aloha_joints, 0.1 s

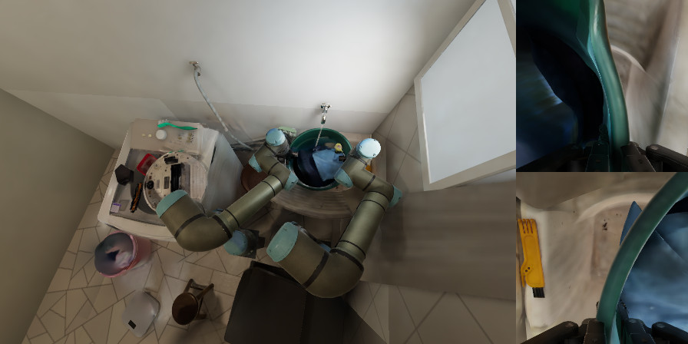R joints 59 -97 117 -125 -86 -32, 491 -328 411, 26 -6 -96, -3 100 -7, 13. L joints 53 -90 112 -125 -94 -37, 486 -11 394, 13 -18 -97, 1 98 -18, 7. Camera 51 -45 1375, 32 19 -93, 15 -98 -15
[0.928, -1.567, 1.947, -2.181, -1.649, -0.643, 0.08, 1.028, -1.690, 2.037, -2.185, -1.506, -0.555, 0.15]

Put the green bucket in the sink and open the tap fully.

[0.942, -1.539, 1.940, -2.196, -1.665, -0.633, 0.00, 1.037, -1.660, 2.029, -2.201, -1.514, -0.545, 0.00]
